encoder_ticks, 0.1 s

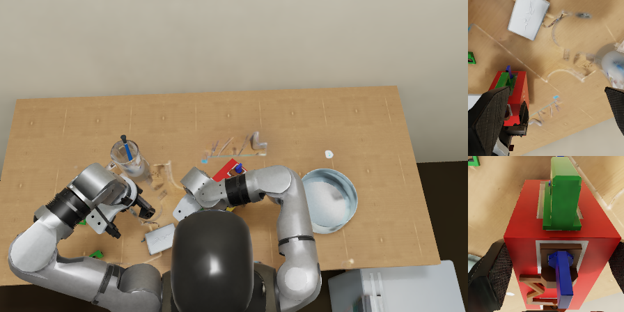R joints -98 -15 90 -4 2 54 76, 239 19 107, 10 -13 -99, 71 71 -2, 72. L joints -148 86 -125 -22 72 -74 11, 211 185 204, 12 -12 -99, 70 72 -1, 81. Camera -42 -15 1046, 39 -3 -92, -4 -100 1
933,1872,3067,1997,2071,2662,2908,72,369,3021,626,1792,2864,1205,2169,81

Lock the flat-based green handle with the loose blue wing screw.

952,1877,3077,2009,2062,2655,2894,32,369,3021,626,1792,2864,1205,2169,82
